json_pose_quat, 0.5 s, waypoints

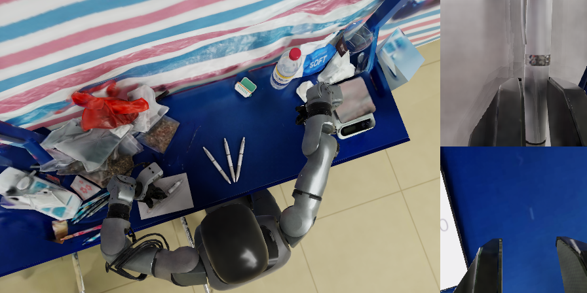R 244 -308 101, -11 29 -95, 27 93 25, 24. L 198 172 35, -38 -51 -77, -76 -30 58, 11. Camera 152 -1 1182, 11 -4 -99, -37 -93 0
{"right": {"position": [0.244, -0.308, 0.101], "rotation": [0.076, -0.129, -0.979, -0.137], "gripper": 0.024}, "left": {"position": [0.198, 0.172, 0.035], "rotation": [0.337, 0.807, -0.484, -0.033], "gripper": 0.011}}

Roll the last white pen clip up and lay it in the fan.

{"right": {"position": [0.244, -0.309, 0.101], "gripper": 0.025}, "left": {"position": [0.203, 0.146, 0.043], "rotation": [0.348, 0.861, -0.368, 0.051], "gripper": 0.007}}
